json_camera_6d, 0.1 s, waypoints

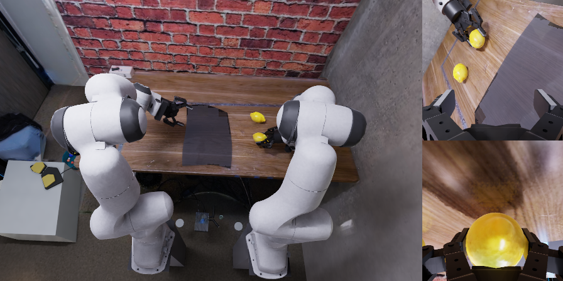R 270 -9 1257, -64 11 76, -45 75 -49, 54. L -118 -118 1136, 83 32 45, -49 82 31, 85. Camera 1096, 1 -53 -85
{"right": {"position": [0.270, -0.009, 1.257], "rotation": [0.622, 0.654, 0.431, -0.450, 0.749, -0.487], "gripper": 0.054}, "left": {"position": [-0.118, -0.118, 1.136], "rotation": [0.273, 0.478, -0.835, -0.485, 0.818, 0.310], "gripper": 0.085}}

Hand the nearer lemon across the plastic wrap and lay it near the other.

{"right": {"position": [0.265, -0.009, 1.269], "rotation": [0.615, 0.663, 0.427, -0.457, 0.741, -0.492], "gripper": 0.014}, "left": {"position": [-0.119, -0.118, 1.135], "rotation": [0.275, 0.474, -0.836, -0.482, 0.821, 0.307], "gripper": 0.085}}
